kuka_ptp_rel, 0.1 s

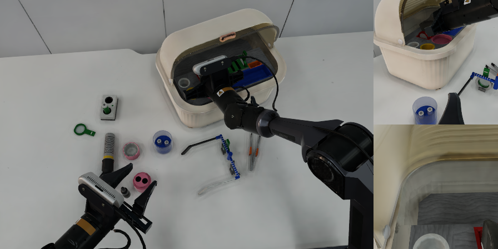R joints 31 122 -73 35 -25 -30, 521 -57 159, 87 27 -41, 30 -95 0, 6. L joints -41 56 -6 2 -31 1, 212 120 241, 72 -64 -26, -67 -74 -1, 57. Camera 9 43 896, 43 -5 -90, -11 -99 0

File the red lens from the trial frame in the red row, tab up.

R: PTP_REL {A1 0.02, A2 -0.09, A3 0.15, A4 -0.03, A5 -0.06, A6 0.05}
R: GRIP(0.0)
L: GRIP(58.2)
